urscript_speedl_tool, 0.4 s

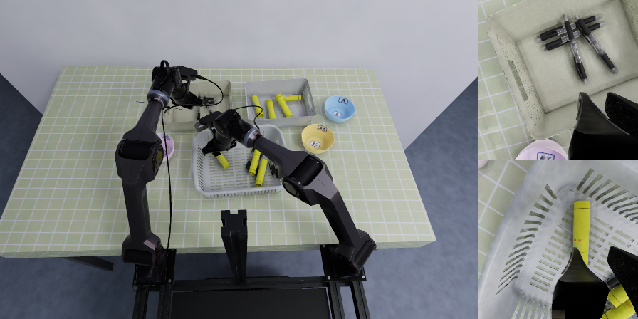R -78 812 489, -13 98 17, 85 2 53, 35. L -199 765 654, 5 94 34, 94 6 -33, 23. Camera 894, -2 87 48, 100 2 0

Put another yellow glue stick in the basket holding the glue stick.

speedl(in_tool([-0.006, -0.004, 0.022, 0.00, -0.02, -0.01]), a=5) # right
rq_move(165) # right
speedl(in_tool([0.000, 0.000, 0.000, 0.00, 0.00, 0.00]), a=5) # left
rq_move(196) # left
